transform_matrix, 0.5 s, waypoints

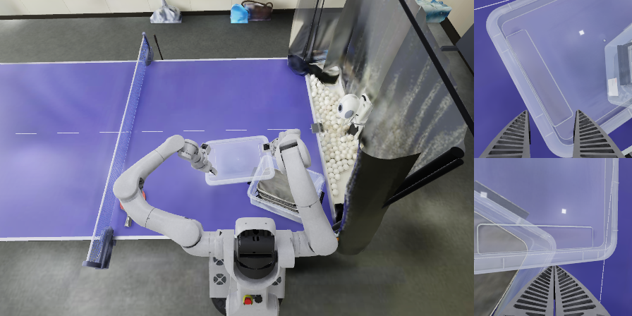R 571 -147 232, 30 8 -95, 95 11 31, 0. L 446 220 244, 13 -17 -98, -37 -92 11, 74. Camera -145 45 1517, 47 1 -88, 0 -100 -2
right matrix: -0.127 0.945 0.301 0.571 0.991 0.107 0.083 -0.147 0.047 0.309 -0.950 0.232; gripper: 0.000
left matrix: 0.919 -0.373 0.126 0.446 -0.351 -0.922 -0.166 0.220 0.178 0.108 -0.978 0.244; gripper: 0.074

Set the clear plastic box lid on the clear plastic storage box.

right matrix: -0.051 0.959 0.280 0.535 0.999 0.045 0.029 -0.182 0.015 0.281 -0.960 0.237
left matrix: 0.893 -0.435 0.113 0.436 -0.409 -0.891 -0.198 0.175 0.187 0.131 -0.974 0.246; gripper: 0.072
